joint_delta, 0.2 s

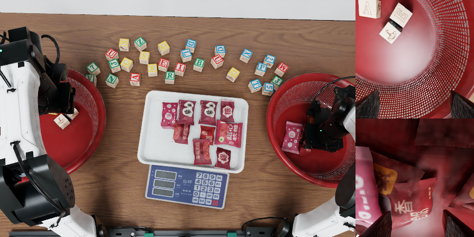R joints -23 104 62 -50 0 -18, 273 -371 35, -3 1 -100, -10 -99 -1, 46. L joints 16 104 98 -84 0 16, 321 343 185, 0 0 -100, 0 -100 0, 63. Camera 27 70 913, 35 -4 -94, -1 -100 4

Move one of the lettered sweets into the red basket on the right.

R499492512485500499501 L500500500500500500499
